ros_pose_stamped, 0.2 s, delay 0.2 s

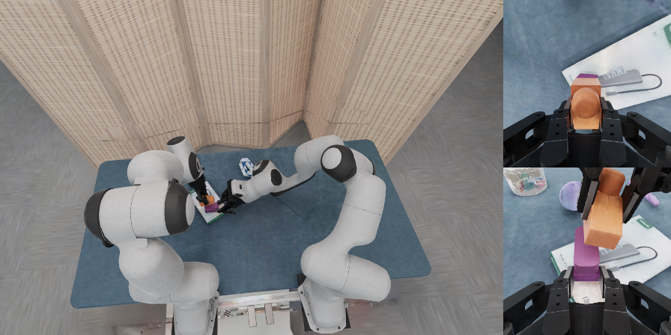R 366 155 57, -5 76 -65, 100 7 0, 29. L 382 211 115, -27 -19 -95, 96 6 -28, 28. Camera -147 21 1190, 53 -2 -85, -6 -100 -1
right_pose: {position: {x: 0.3656, y: 0.1547, z: 0.0566}, orientation: {x: -0.620, y: -0.663, z: -0.288, w: 0.306}}
right_gripper: {position: 0.0290}
left_pose: {position: {x: 0.3817, y: 0.2111, z: 0.1154}, orientation: {x: -0.667, y: -0.727, z: 0.161, w: 0.035}}
left_gripper: {position: 0.0280}

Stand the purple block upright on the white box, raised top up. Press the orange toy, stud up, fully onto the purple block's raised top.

right_pose: {position: {x: 0.3644, y: 0.1544, z: 0.0484}, orientation: {x: -0.621, y: -0.662, z: -0.286, w: 0.307}}
right_gripper: {position: 0.0003}
left_pose: {position: {x: 0.3805, y: 0.2094, z: 0.1014}, orientation: {x: -0.667, y: -0.727, z: 0.163, w: 0.032}}
left_gripper: {position: 0.0000}
